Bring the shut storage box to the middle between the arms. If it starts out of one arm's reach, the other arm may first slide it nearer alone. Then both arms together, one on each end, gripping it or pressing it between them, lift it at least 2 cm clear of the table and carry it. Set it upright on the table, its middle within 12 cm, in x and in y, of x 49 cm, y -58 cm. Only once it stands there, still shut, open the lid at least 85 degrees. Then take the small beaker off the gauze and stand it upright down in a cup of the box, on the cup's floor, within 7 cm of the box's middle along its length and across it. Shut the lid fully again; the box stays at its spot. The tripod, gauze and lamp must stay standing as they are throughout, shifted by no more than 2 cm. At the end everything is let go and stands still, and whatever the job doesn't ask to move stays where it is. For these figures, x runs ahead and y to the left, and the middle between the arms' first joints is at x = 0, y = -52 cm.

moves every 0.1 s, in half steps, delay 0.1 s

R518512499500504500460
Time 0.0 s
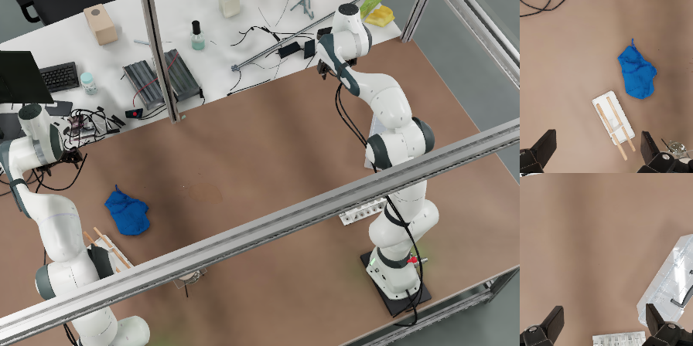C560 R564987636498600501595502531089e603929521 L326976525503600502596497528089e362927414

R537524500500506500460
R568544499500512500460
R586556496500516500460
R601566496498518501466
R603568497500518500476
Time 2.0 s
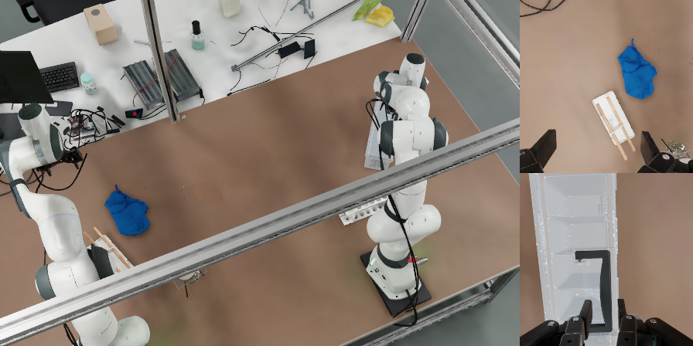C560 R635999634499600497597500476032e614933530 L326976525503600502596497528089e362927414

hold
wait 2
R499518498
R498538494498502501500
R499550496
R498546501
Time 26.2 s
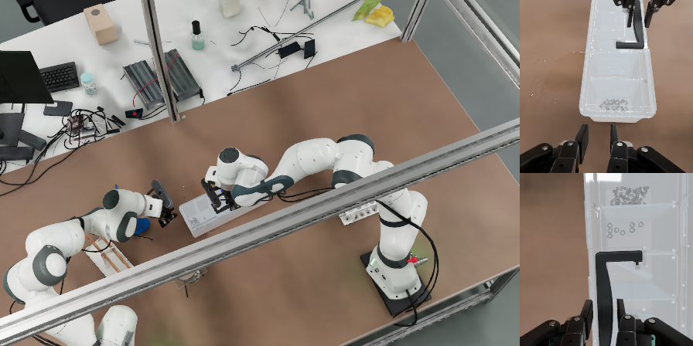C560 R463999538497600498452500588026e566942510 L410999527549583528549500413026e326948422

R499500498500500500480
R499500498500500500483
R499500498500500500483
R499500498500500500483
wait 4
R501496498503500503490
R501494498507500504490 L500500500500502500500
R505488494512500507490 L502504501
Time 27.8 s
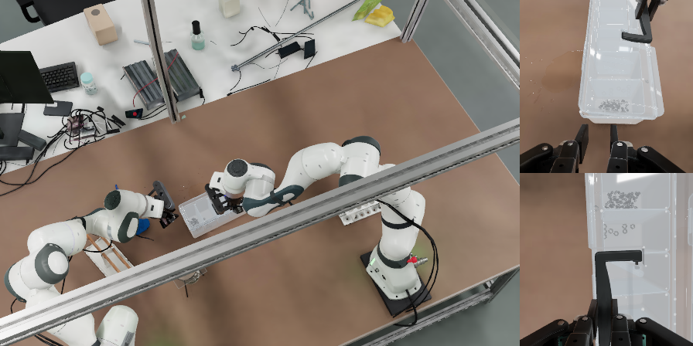C560 R464999536489599513453483587017e571936504 L411999527549583527549500413026e327949424

R509490489517500510490 L516528512
R511490488517500510490 L516526512
R511492486517500510490 L514522511
R513494486517500510490 L511518509
R511496486517500510490 L509514508
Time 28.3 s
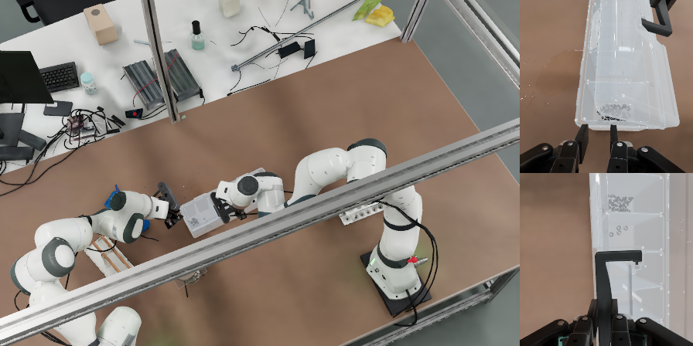C560 R466999532481594527455467583017e575933499 L414999529549583527549500413026e330951430

R513498486517500510490 L508512506
R513500486517500510490 L506510505
R513500486517500510490 L506508505
R513504486517500510490 L503506503
R513504486517500510490 L503506503
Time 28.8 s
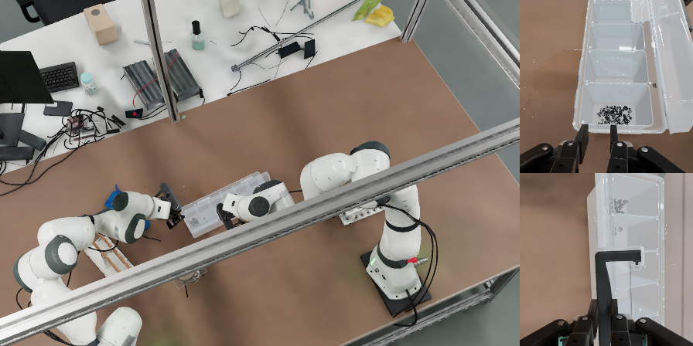C560 R468999528473587541458451576017e577931495 L416999530549583527549500413026e331952432

R513506486517500508490 L503504503
R513508486517500508490 L503502503
R511510488517498510490 L502502501
R509510489515498510490
R507508494512500507490
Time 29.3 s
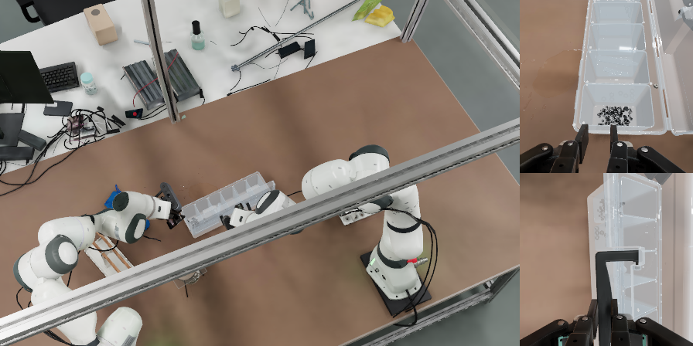C560 R471999524466578553462437568017e577931491 L416999530549583528549500413026e331952432

R507508496510500505490
R504504501507500502490 L491482496
R503500503 L480464489
R500498506 L469428478494500508500
R500498506 L464404471490502515500
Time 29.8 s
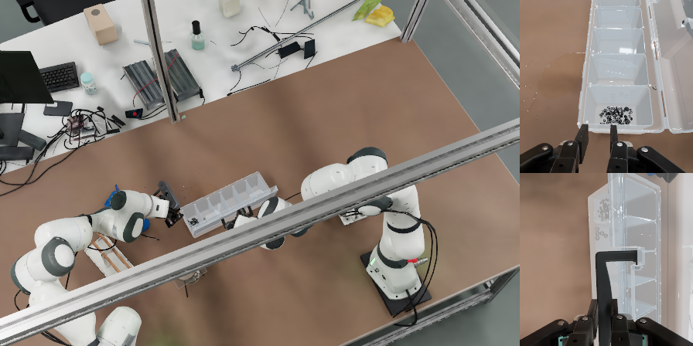C560 R472999522464574557464432564017e576931489 L414999530549583528549500413026e330950428

R500498506 L473388466488502522500
R500498506 L480390460486500523500
R502498506 L489414441484500525500
R501498504 L497428426484500525500
L513458402484500525500
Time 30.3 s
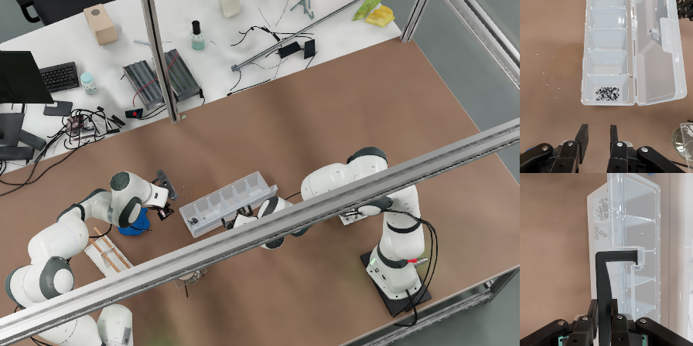C560 R472999523464573558464432564017e576931489 L408999522534592519548500412026e335936411

L521476388486500523500
L527494378486500525500
L531496376486500525500
L528496383488500522500
L525496393489500520500
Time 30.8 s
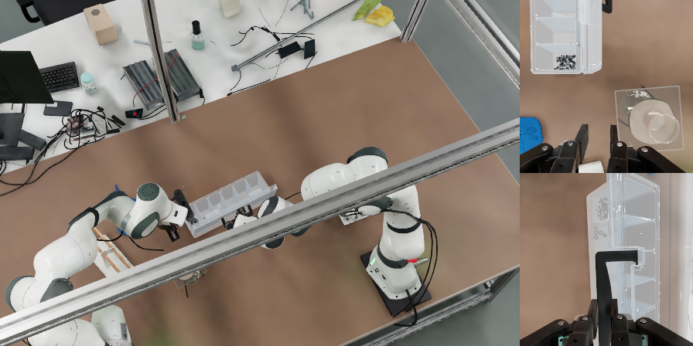C560 R472999523464573558464432564017e576931490 L416999491510599505548500412026e340930397

L515500423492498515500
L512500447495498510500
L502502477
L499502488
L497502497
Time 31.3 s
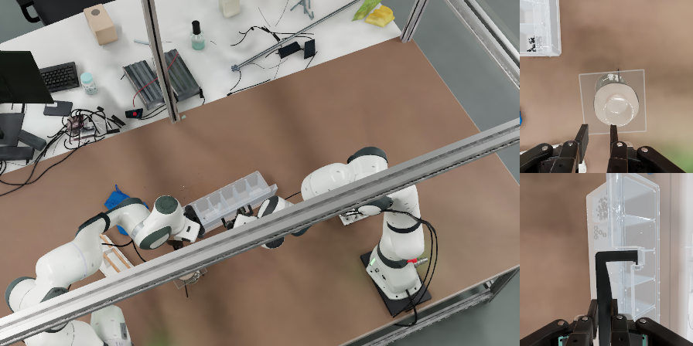C560 R472999523464573558464432564017e577931490 L419999477501600501549500413026e339930394

L499504496
L498504494
L498504494
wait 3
L501520498
L506540498
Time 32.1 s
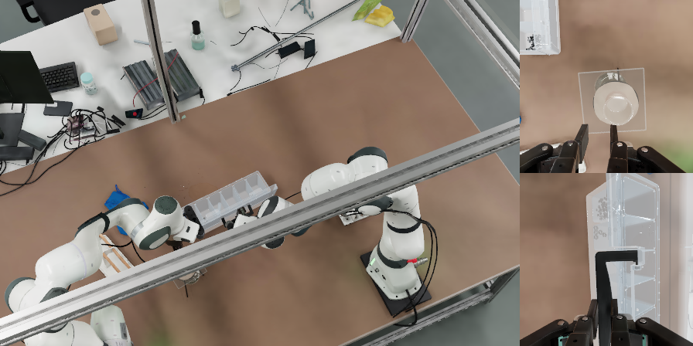C560 R472999523464573558464432564017e577931490 L419999476500600500549500413026e339930394

L509560502
L509564504
L507550502
L505538503
L501530504
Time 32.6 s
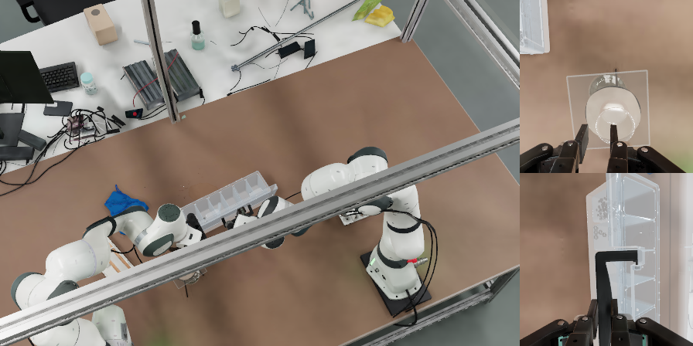C560 R472999523464573558464432564017e577931490 L420999475501600500548499413026e344928397

L501532504
L503524503
L501514504
L501504502501502502474
L499502502501502502474
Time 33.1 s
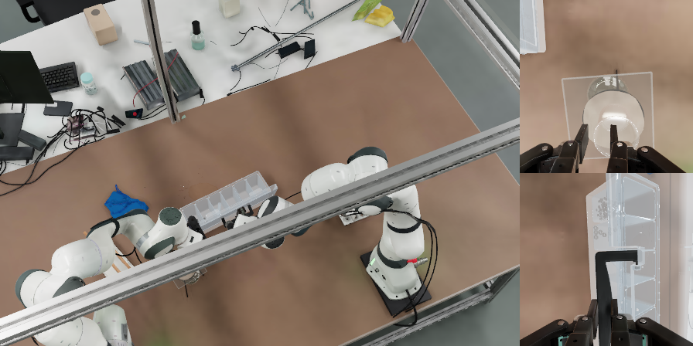C560 R472999523464573558464432564017e577931490 L421999475501600500548500412025e347927399

L501502502501500502477
L499502504501500502487
L499502502500500500493
L501502502500500500493
L500502500500500500493
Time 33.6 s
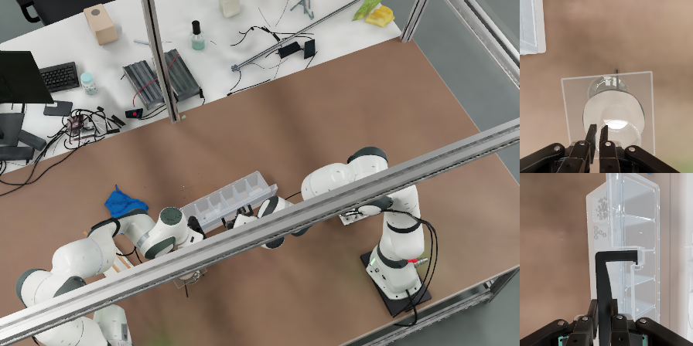C560 R472999523464573558464432564017e577931490 L421999476500600500548500412008e347927399

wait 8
L501480502
L499460502
L499424517
L499406532
L503406562
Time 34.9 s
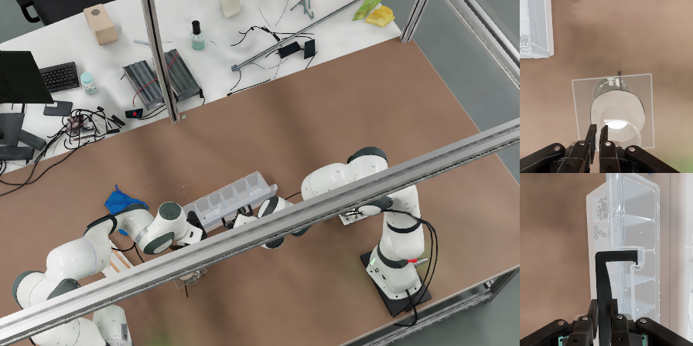C560 R472999523464573558464432564017e577931490 L421999477500600501548500412008e344928398

L508416579
L508436600
L507448604
L510472591
L510484576
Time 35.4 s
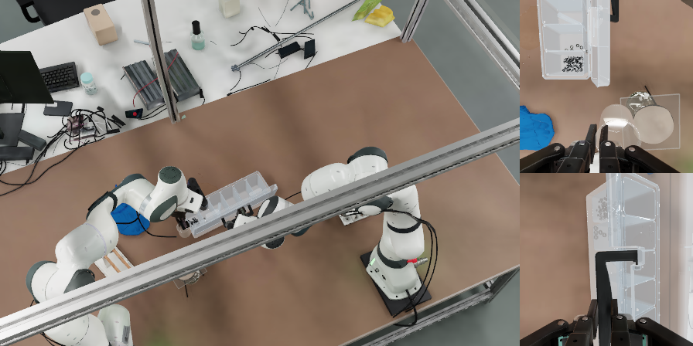C560 R472999523464573558464432564017e577931490 L421999503500600501548501412008e356926405

L510498557
L510498547
L511500522
L512504526
L511508538
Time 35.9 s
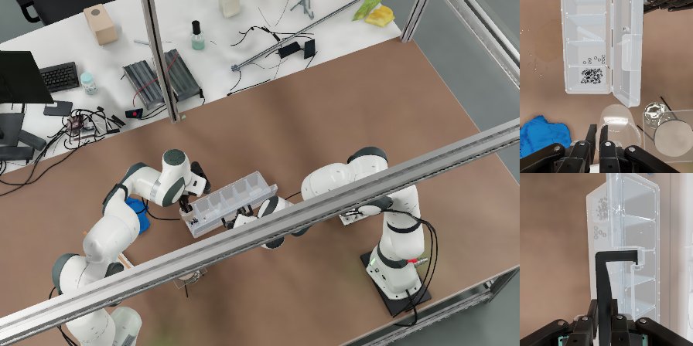C560 R472999523464573558464432564017e577931490 L423999516499600502548502412008e373926411

L528516561
L537518570
L559530574
L574540574
L586554567
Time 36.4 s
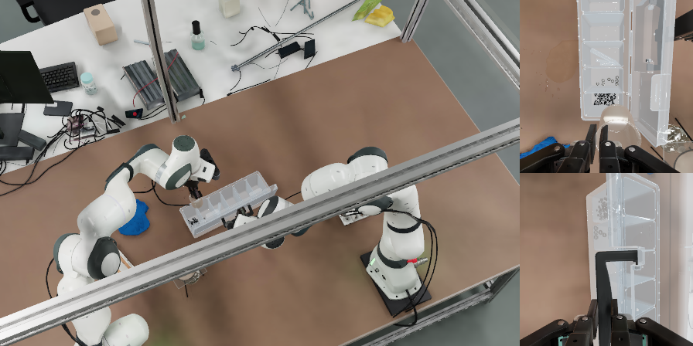C560 R472999523464573558464432564017e577931490 L433999533501600502548501412008e367939434

L588556560
L588556551
L588558551
L574562541
L560564533
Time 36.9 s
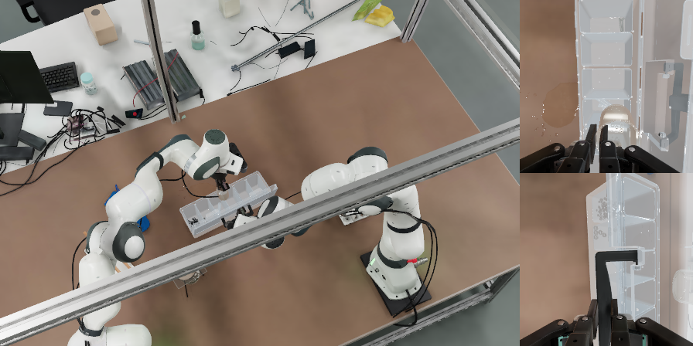C560 R472999523464573558464432564017e577931490 L456999548500600502547501412008e381959453

L536550517
L525538507
L510518499
L503508497
L498504494
